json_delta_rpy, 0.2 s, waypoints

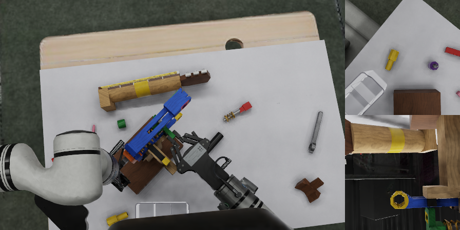R 254 -1 217, 77 63 -5, -63 77 1, 9. L 196 130 212, 0 1 -100, 77 64 0, 10. Camera 147 14 1018, 19 -2 -98, -11 -99 0

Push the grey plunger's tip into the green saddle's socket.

{"right": {"position": {"x": -0.1, "y": 0.0, "z": 0.0}, "rotation": {"roll": 0.0, "pitch": 0.0, "yaw": 0.1}, "grip": 0.00}, "left": {"position": {"x": 2.9, "y": -5.2, "z": 1.1}, "rotation": {"roll": -0.1, "pitch": -0.1, "yaw": 0.0}, "grip": 0.00}}
